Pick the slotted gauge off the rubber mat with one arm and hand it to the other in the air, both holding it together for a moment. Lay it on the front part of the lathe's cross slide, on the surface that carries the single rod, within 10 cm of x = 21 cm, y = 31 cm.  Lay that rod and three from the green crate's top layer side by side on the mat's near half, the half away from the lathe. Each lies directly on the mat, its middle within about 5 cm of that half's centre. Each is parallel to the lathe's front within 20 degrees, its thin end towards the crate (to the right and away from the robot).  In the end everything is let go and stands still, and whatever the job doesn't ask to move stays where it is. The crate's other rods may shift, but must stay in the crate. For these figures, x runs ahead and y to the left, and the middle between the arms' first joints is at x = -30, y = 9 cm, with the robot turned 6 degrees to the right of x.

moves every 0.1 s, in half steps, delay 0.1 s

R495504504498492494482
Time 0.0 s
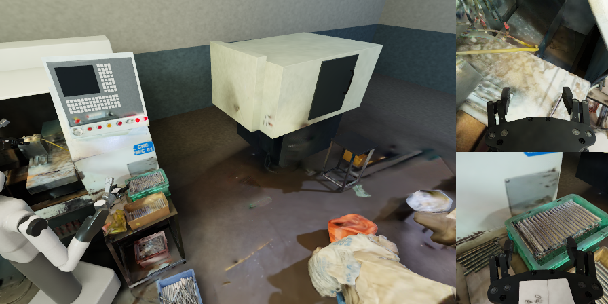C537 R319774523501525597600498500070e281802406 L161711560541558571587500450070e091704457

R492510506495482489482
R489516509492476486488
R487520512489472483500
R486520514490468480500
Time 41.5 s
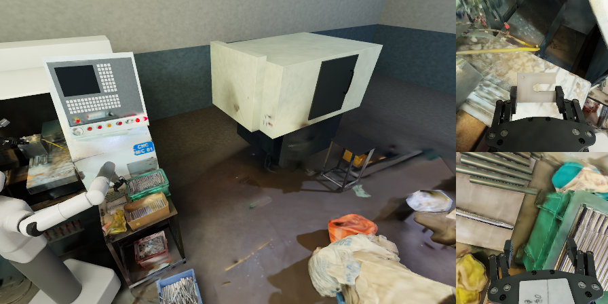C537 R300806549495593536558473577069e324722452 L161711560540558571587501450050e091704457

R514508503508520499500
R510506502506516500500e508526492
R515506505506518500500
R510508504505516502500
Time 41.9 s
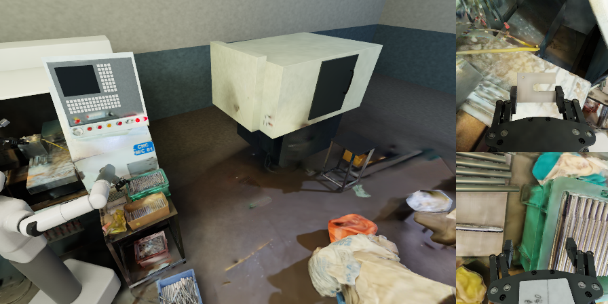C537 R305808551505590544571466561069e326727450 L161711560540558571587501450050e091704457

R510506504504514500500
R507504501504510498500
R507504501504510500500
R510504502504512500500
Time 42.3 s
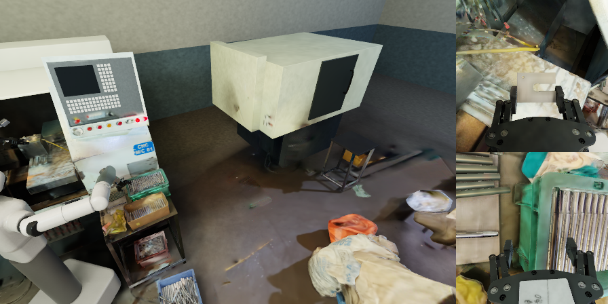C537 R306809552509588546576464553069e326730450 L161711560540558571587501450050e091704457

R512504502504512500500e500500500
R504504500503506501500e498494501
hold
hold
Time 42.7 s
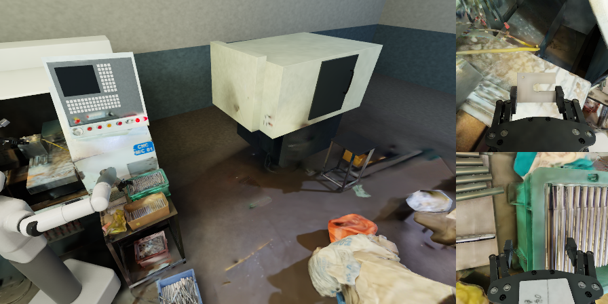C537 R308810552512587547580463548069e326731450 L161711560540558571587501450050e091704457

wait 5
L512526502496502502490e501498502
L543594500489500509490e508486510
L569684484476498516490e520468518
L575754452465498521490e530458525
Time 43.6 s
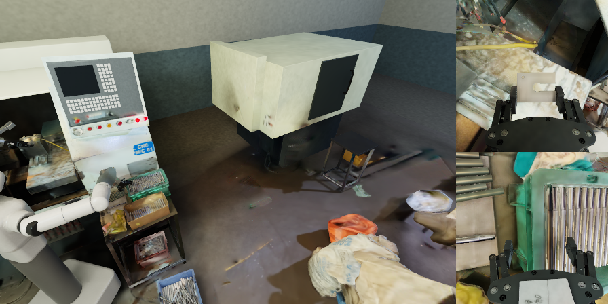C537 R308809552512587548580463548069e326731450 L167722561538562568587501451050e093702458

L548772417459492521490e533458532
L518738397458490519490e532466530
L498654416471492514490e522478521
L495566461488496507490e510492509
